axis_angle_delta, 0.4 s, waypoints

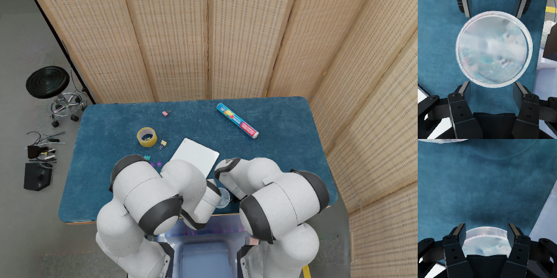R 298 -116 35, -7 30 -95, -97 -24 0, 55. L 270 -9 28, 9 -31 -95, -97 -26 0, 55. Camera -94 -7 1252, 50 1 -87, 3 -100 1

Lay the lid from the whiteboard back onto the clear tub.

right position: -0.7 1.2 0.5; rotation: 0.92 0.40 0.02 2.1; gripper: 5.5
left position: -0.3 -0.6 1.1; rotation: -0.92 0.03 -0.38 1.6; gripper: 5.5
